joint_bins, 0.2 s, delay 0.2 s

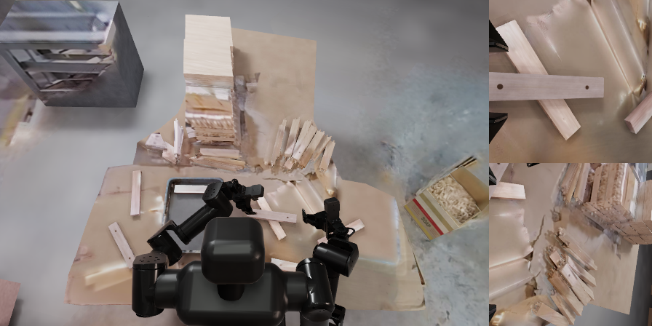R joints 26 -8 -25 -153 11 68 52, 361 -320 260, 79 25 -56, 30 -96 -1, 107. L joints -27 12 -51 -93 -25 44 -72, 406 -79 112, -5 -55 -83, -100 10 0, 63. Camera -89 -27 1428, 48 0 -88, 2 -100 1

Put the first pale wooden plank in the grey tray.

128 128 128 128 128 128 128 255 128 127 127 128 129 129 130 153
